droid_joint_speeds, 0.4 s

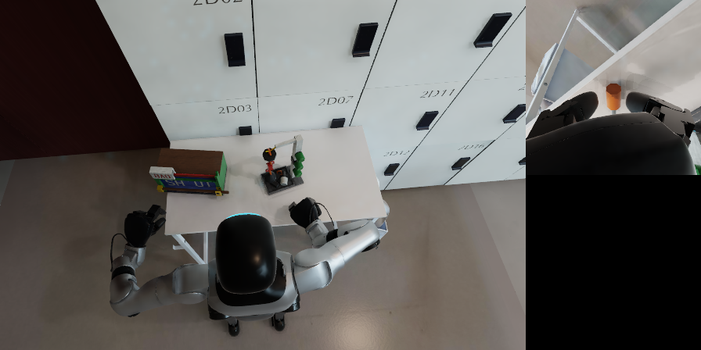R joints -49 -66 115 -23 -33 62 -30, 252 -190 26, 31 -28 -91, 68 74 1, 29, tips -15 66 127, -16 104 125, -50 44 58. L joints 10 68 -20 26 32 -40 70, 246 287 127, 63 -46 -62, 54 -31 78, 16, tips 8 71 122, 9 94 127, 46 41 54. Camera -126 -34 1085, 46 -1 -89, -7 -100 -2

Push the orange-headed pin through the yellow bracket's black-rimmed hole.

[0.07, 0.09, -0.06, 0.23, 0.08, -0.11, -0.11, 0.62, 0.000, 0.000, 0.000, 0.000, 0.000, 0.000, 0.000, 0.000, 0.000, 0.00, 0.00, 0.00, 0.00, 0.00, 0.00, 0.00, 0.77, 0.000, 0.000, 0.000, 0.000, 0.000, 0.000, 0.000, 0.000, 0.000]
